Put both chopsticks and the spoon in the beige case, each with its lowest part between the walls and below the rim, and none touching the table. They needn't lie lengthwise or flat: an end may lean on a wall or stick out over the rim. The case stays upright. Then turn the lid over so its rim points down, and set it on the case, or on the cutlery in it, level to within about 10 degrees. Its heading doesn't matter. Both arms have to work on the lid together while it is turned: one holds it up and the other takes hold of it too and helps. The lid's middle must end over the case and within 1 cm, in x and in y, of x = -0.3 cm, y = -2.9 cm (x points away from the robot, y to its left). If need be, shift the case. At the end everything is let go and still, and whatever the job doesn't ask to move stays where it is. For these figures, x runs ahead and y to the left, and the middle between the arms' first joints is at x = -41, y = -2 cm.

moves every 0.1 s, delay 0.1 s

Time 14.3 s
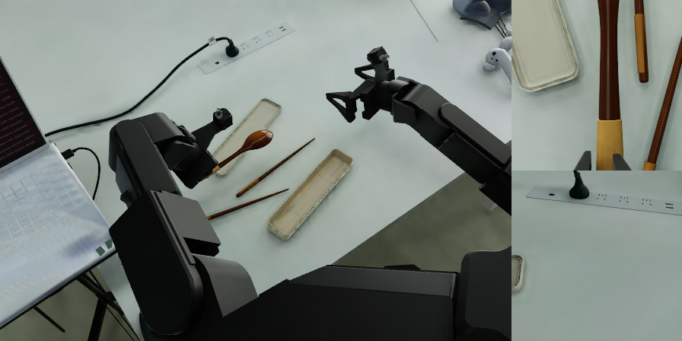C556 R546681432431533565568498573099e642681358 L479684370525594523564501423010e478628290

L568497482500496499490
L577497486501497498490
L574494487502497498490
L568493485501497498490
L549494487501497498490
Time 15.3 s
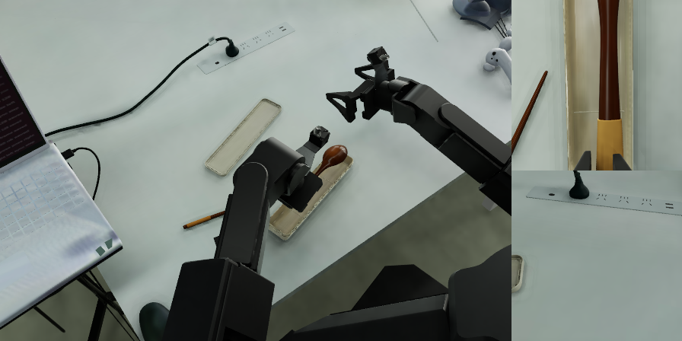C556 R546681432431533565568498573099e642681358 L518683362522594526576500435010e481638276

L499497499
L501499499
hold
hold
hold
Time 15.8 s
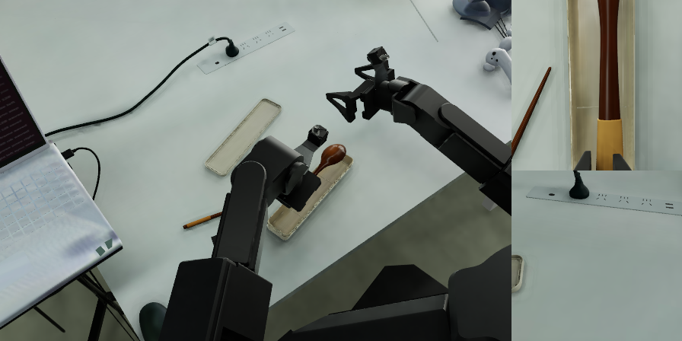C556 R546681432431533565568498573099e642681358 L518683361522594526576500435010e480637275

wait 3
L500509500
L501517500
L500531498
L500541497499498500490
L503539495497498499490
L506528496497500498490e506509503
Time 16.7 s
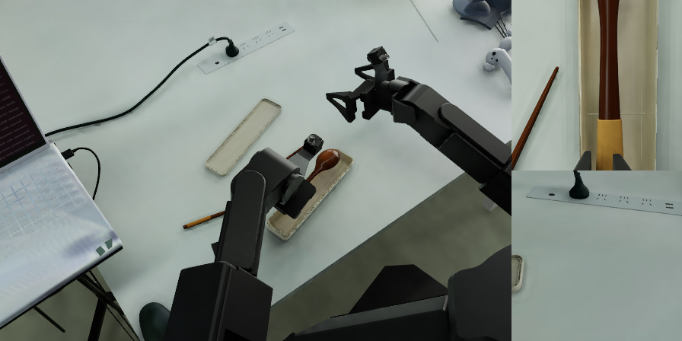C556 R546681432431533565568498573099e642681358 L516691362521593529577503436010e481639275

L504518501
L502517500
L501512500
L503509500
L504507500
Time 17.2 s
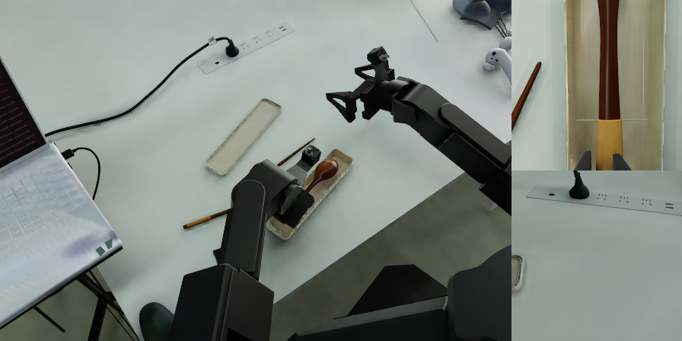C556 R546681432431533565568498573099e642681358 L516697362522594528577501436010e482640275

L505507500
L505507500499500500514
L505507500499500500509
L504506499499500500507
L501504498
L500502499
